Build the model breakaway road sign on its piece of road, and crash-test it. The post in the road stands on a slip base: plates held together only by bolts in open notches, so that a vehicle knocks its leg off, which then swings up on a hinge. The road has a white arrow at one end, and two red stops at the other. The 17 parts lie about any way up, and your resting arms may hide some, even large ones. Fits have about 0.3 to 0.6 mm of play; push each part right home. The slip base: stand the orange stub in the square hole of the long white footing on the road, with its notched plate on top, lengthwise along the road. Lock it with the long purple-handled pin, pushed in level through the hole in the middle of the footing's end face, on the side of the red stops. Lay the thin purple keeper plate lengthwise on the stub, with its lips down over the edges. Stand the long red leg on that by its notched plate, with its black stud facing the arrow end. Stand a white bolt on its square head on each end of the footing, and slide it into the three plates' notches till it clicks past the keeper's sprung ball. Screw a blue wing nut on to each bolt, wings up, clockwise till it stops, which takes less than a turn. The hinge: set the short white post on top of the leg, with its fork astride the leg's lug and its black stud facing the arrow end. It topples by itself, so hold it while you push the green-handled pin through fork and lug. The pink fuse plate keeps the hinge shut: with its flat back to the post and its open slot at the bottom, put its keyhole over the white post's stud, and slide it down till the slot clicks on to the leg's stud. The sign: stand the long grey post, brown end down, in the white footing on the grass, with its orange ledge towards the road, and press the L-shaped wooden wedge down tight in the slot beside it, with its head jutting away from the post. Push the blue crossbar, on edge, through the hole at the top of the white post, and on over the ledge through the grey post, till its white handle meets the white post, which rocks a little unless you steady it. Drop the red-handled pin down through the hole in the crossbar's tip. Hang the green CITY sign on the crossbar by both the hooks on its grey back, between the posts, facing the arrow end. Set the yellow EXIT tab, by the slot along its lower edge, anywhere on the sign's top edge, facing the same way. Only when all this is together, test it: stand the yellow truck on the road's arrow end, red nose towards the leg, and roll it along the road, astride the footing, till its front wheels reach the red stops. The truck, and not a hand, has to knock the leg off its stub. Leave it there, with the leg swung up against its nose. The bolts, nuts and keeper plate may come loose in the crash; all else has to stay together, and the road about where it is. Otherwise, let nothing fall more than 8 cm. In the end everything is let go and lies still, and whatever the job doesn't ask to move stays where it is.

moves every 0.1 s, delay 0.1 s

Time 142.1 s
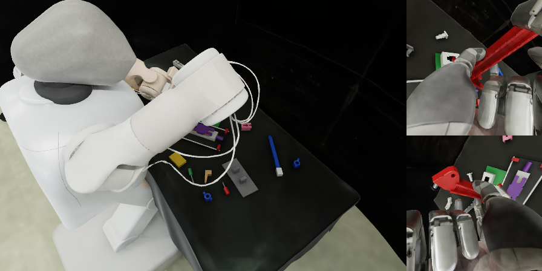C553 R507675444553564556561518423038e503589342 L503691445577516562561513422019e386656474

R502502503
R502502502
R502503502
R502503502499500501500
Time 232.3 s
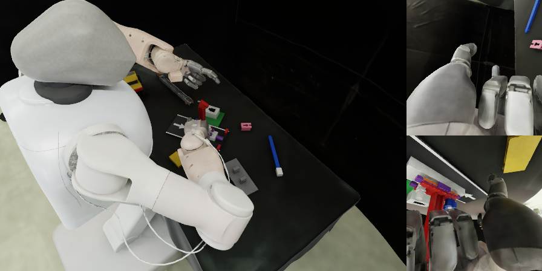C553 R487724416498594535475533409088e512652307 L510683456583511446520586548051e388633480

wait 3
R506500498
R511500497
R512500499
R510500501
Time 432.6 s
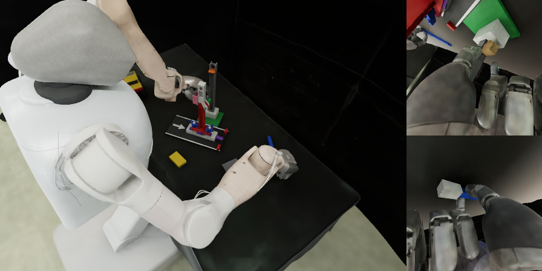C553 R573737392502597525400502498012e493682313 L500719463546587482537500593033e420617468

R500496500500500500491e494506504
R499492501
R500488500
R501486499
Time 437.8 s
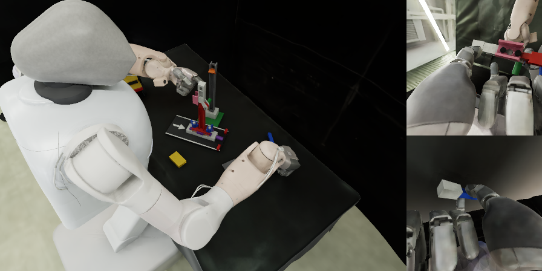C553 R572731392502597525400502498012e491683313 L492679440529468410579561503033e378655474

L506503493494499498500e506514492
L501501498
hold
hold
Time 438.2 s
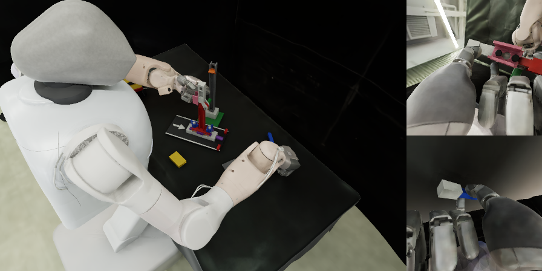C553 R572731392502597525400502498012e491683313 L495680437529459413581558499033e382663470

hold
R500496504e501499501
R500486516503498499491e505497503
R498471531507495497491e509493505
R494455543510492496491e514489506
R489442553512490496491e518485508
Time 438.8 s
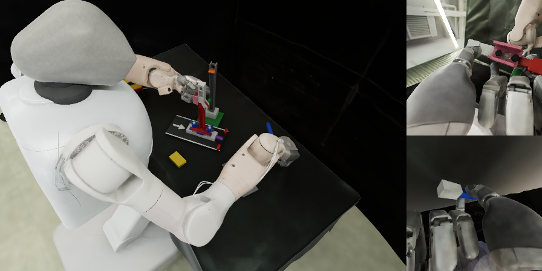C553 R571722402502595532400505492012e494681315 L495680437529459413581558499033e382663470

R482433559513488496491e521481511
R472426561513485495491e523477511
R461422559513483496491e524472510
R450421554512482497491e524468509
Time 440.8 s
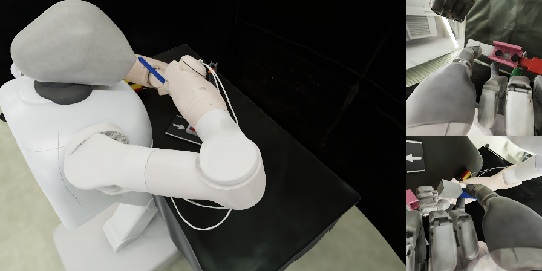C553 R471658418442579520437472428011e514609309 L495680437529459413581558499033e382663470

R493505482494504505491e493489489
R495503488496503504491e495493493
R497501494498502502491e497496496
R500500498e499499498
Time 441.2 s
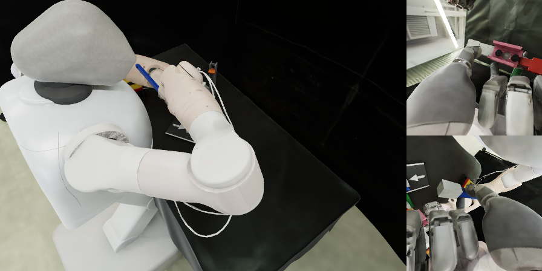C553 R467660411438577516436461434011e511605306 L495680437529459413581558499033e382663470

hold
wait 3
R500502498499501501491e500500499
R501505495496503504491e499498498
R502509491492505507491e497496497
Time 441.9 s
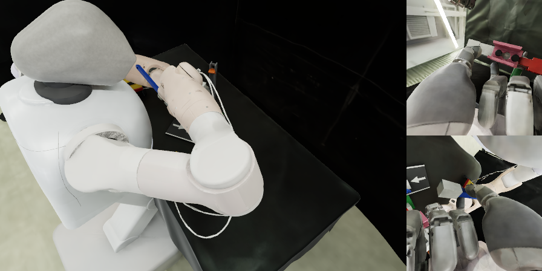C553 R467661410436576515436459436011e511604305 L495680437529459413581558499033e382663470

R504513486490507510491e496494496
R504514483488509513491e495492494
R504513481486512516491e494491494
R505512480485514518491e493490492
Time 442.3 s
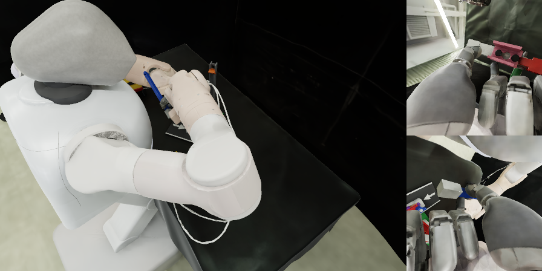C553 R469666404425565512438438453011e509602303 L495680437529459413581558499033e382663470

R507510480485516519491e492490491
R508507481486518520491e491490490
R509503483488519521491e490491489
R510500486490520521491e490491489
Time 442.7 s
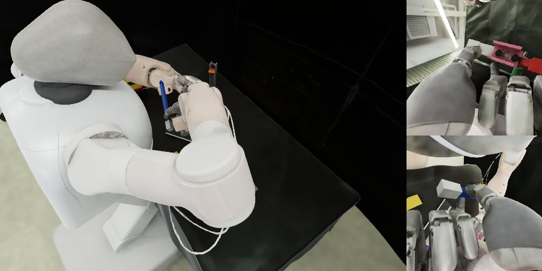C553 R472670395413544521453413484011e505597299 L495680437529459413581558499033e382663470

R512497490492520520491e490492490
R514495492493520519491e491493490
R514495494495518517491e492495491
R514495496497516515491e493496492
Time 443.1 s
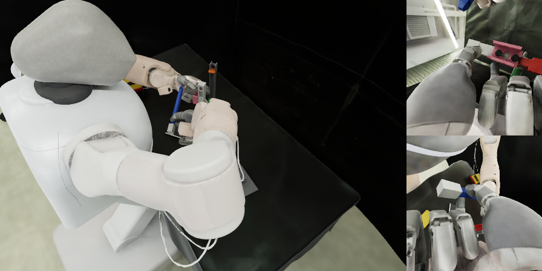C553 R477669391413520544480402506011e501594295 L495680437529459413581558499033e382663470

R513495497498514512491e493496493
R510496498499510508491e495497495
R506497499500506505491e497499497
R502498500500502502491e499500499
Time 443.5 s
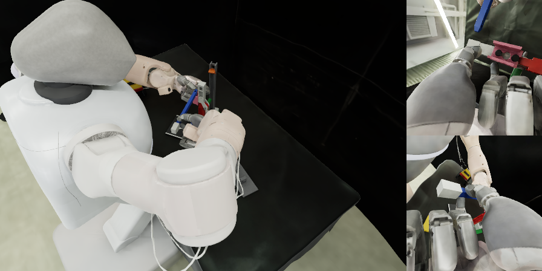C553 R482667390420508559497401511011e499593292 L495680437529459413581558499033e382663470

hold
hold
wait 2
R501501501 L500500499
R501502501 L499500497
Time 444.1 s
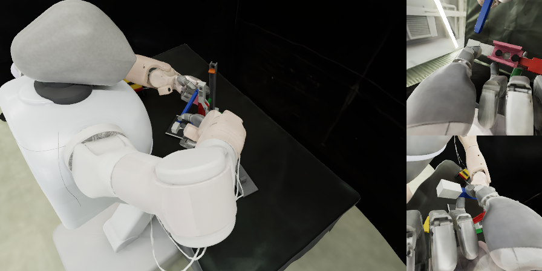C553 R482667390420508560498401511011e498592292 L495680437529459413581558499033e382663470

R501501501e497482516 L499500497
R502501502499500499491e495477522 L499500497
R502502502 L499500496
R501502501 L499500497
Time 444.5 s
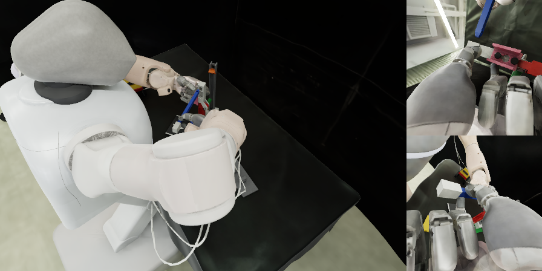C553 R483668390420509559498401512011e498587298 L494679436529459414581558499033e381663470

R501502502499500500491e496484520 L498500497
R501501502e494479525 L498500497
L499501497
L499501497
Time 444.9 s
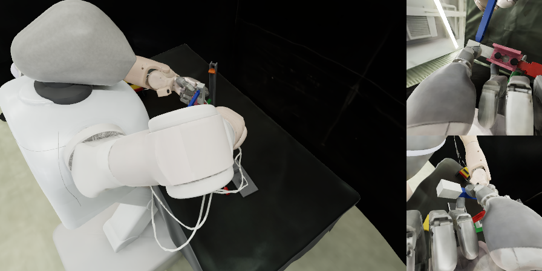C553 R483668391420509559498401513011e497582304 L494679435529459414581558499033e381663470

Re496491511 L499500498
Re496491511
hold
hold
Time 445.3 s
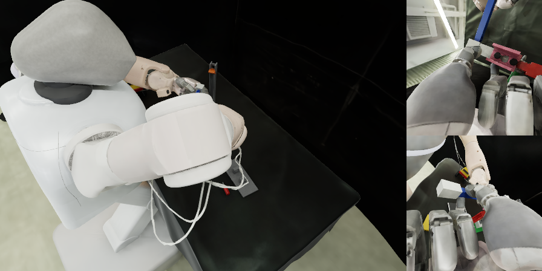C553 R483668391420509559498401513011e496581306 L494679434529459414581558499033e380663470

hold
hold
hold
hold
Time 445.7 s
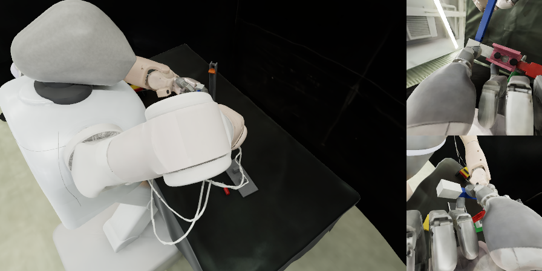C553 R483668391420510559498401513011e496580307 L494679434529459414581558499033e380663470

hold
hold
R499500499
R499500498500501500491
R498500498e493489512
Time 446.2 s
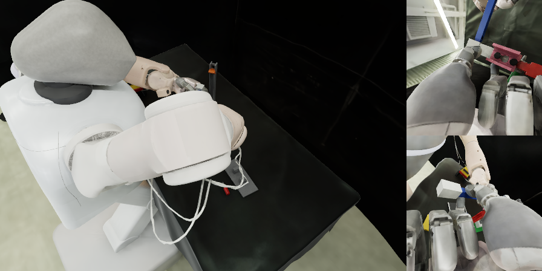C553 R483668391420509560498401513011e495580307 L494679434529459413581558499033e380663470

R498501498e491487517
R499501498
hold
R500500501
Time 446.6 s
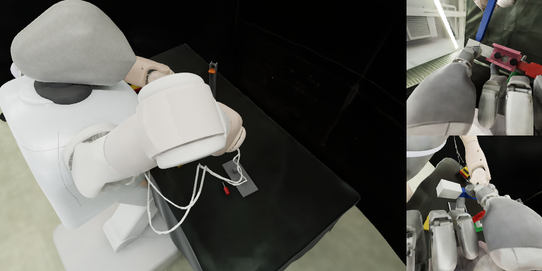C553 R483669390421509560498401513011e493577311 L494679434529459413581558499033e380663470

R500500502
R501500502e496493513
R501500502e494491517
R501501502
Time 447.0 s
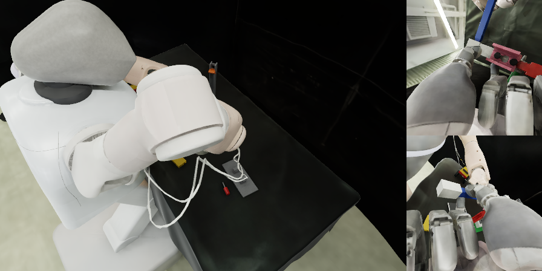C553 R483668391421509560498401513011e493576314 L494679434529459413581558499033e380663470

R501500503
R501500503
R501500502e496495513
R501500502e495494516
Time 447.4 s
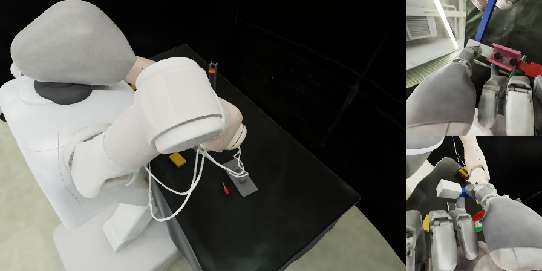C553 R483668392421509560498401513011e492575317 L494679434529459413581558499033e380663470

R501501503
R501501503
R501500503
R501500504e497497510
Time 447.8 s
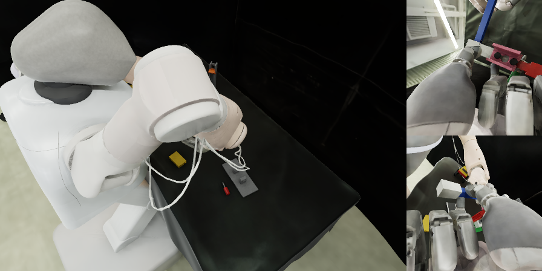C553 R484669393421509560498401513011e491573321 L494679434529459413581558499033e380663470

R501500504e496496512
hold
hold
hold
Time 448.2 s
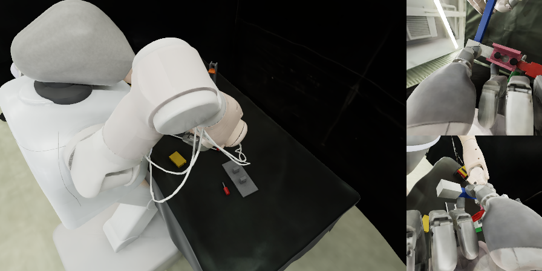C553 R484669394421509560498401513011e491573324 L494679434529459413581558499033e380663470

hold
R501500501
R501500503501501500491
R501500503
R501500504
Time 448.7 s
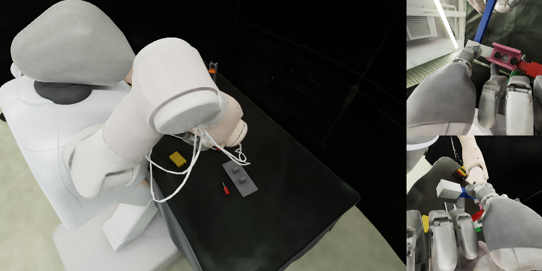C553 R484669395421509560498401512011e491573324 L494679434529459413581558499033e380663470

R501500503e496497509
R501500503e495497510
R501500504
R501500504
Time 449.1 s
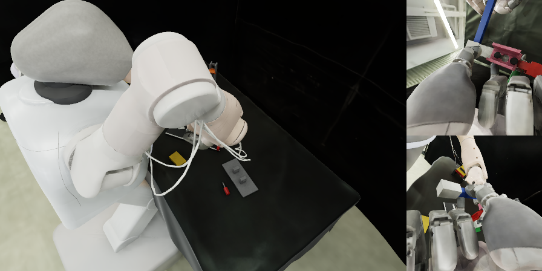C553 R485669396421509561498401512011e490572327 L494679434529459414581558499033e380663470

R501500503500501499491
R501500502
R501500502
hold
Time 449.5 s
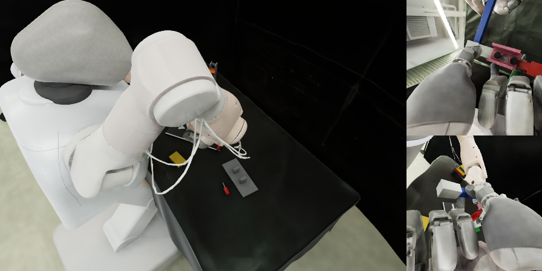C553 R485669397421509561498401512011e490572327 L494679434529459414581558499033e380663470

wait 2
R502500504
R503500506
R503500506
R503500506
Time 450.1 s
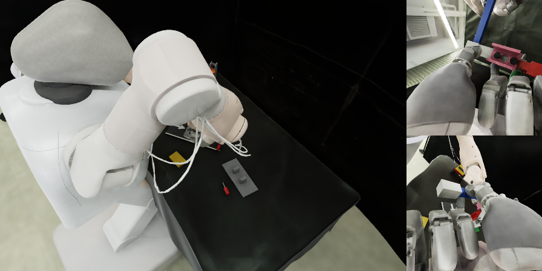C553 R485669399421509561498401512011e490573328 L494679434529459414581558500033e380663470

R503500506
R503500505
R502500504e498499509
R502500504e497499510
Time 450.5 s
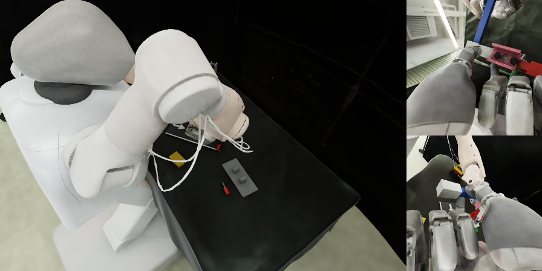C553 R486669401421510561498401512011e491573330 L494679434529459414581558500033e380663470

R502500504
R502500504
R502500504
R502500504
